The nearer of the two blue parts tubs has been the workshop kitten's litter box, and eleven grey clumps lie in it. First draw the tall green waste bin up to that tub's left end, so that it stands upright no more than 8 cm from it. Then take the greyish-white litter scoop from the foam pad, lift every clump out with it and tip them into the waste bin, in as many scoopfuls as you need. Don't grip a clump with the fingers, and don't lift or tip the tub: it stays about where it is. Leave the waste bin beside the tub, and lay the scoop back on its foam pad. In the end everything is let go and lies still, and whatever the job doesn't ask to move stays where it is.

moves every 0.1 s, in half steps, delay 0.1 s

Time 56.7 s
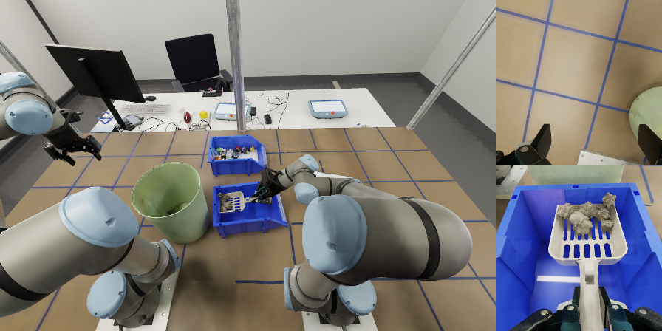C550 R499699368428569493491500600021 L345638375500600500597500525087

R504472499499500511490
R503478500501500507490
R503484503
R501490502
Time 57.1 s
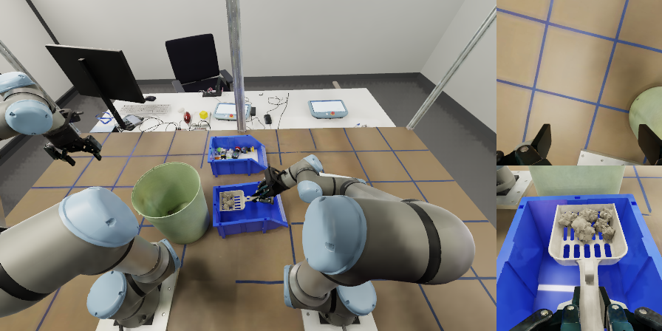C550 R500696368425566492490501600021 L345638375500600500597500525087

R501494502
R501496502
hold
hold
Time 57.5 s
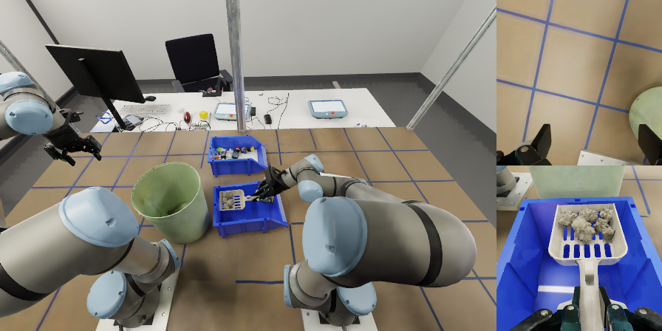C550 R500696368425566493490500600021 L345638375500600500597500525087

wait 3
R500494503
R499472506500500503490
R498442510498498507490
R496402514498498510490
R494364515497498513490
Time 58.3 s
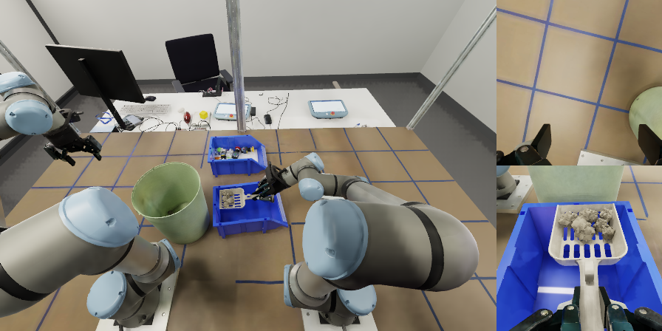C550 R500691369424564492490500600021 L345638375500600500597500525087

R492332509497498515490
R490306500497498515490
R488294489497498518490
R487292477498498517490
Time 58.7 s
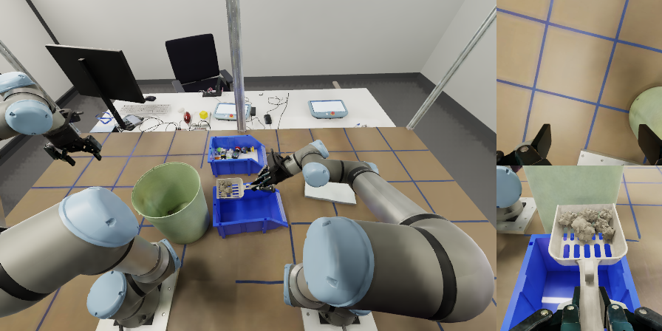C550 R499674370421560491489501599021 L345638375500600500597500525087

R486304470497498515490
R488330466499498514490
R489372470499500511490
R492416478499500506490
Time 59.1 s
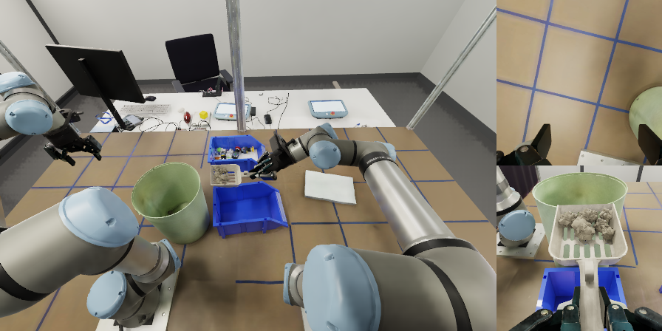C550 R497648367417554490488501599021 L345638375500600500597500525087

R496452485
R499474493
R500488497
R500494500
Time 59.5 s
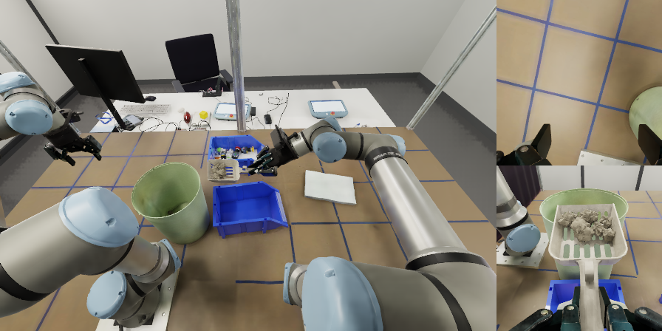C550 R497642365416553490489501599021 L345638375500600500597500525087

hold
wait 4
R496502498499498498490
R486500496496496493490
R471498490493490485490
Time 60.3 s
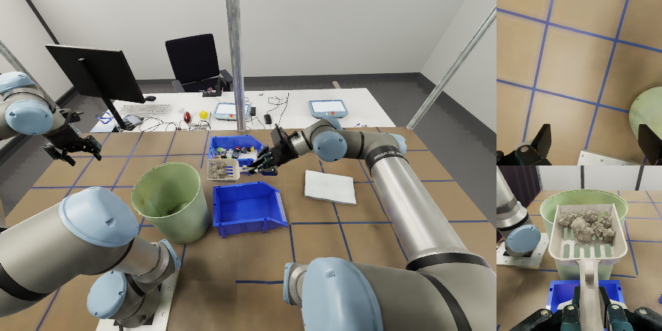C550 R497642365416553490488501599021 L345638375500600500597500525087

R453494487491486474490
R433490485491484464490
R413486486492484455490
R396480487495486447490
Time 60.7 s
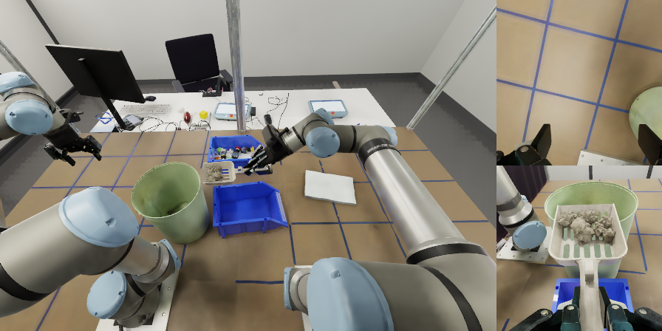C550 R491641364424562482483507598021 L345638375500600500597500525087

R380472489501490445490
R367464492507494445490
R354456492514500447490
R349450492517506455490
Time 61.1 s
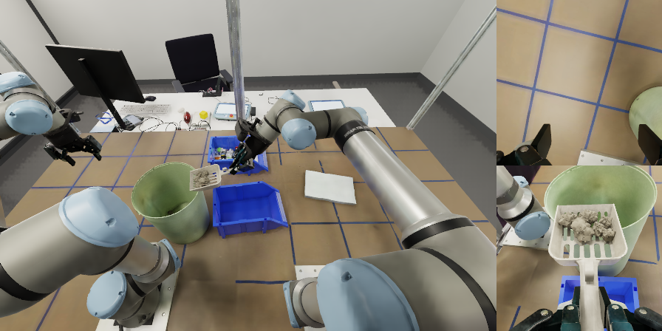C550 R476638362441578479481511597021 L345638375500600500597500525087

R347446490521510462490
R356446488523512471490
R375450486520512481490
R405462487515510487490
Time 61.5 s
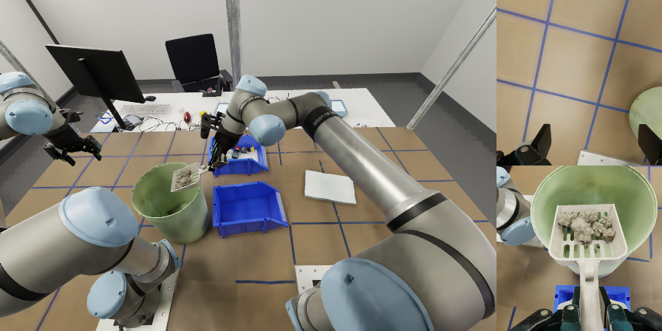C550 R461632361453587487485507599021 L345638375500600500597500525087

R437474489511508494490
R464484493507504496490
R480492498
R492496499
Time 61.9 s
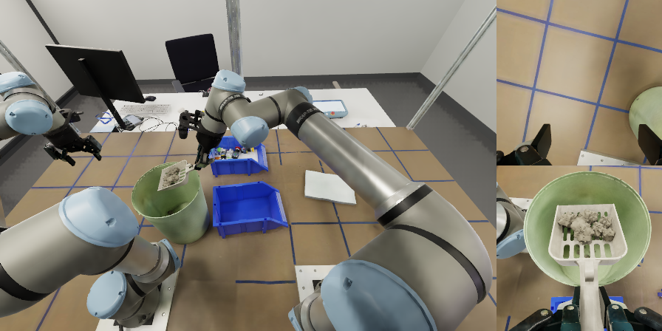C550 R452629360456590494489502599021 L345638375500600500597500525087

R494498499
hold
hold
hold
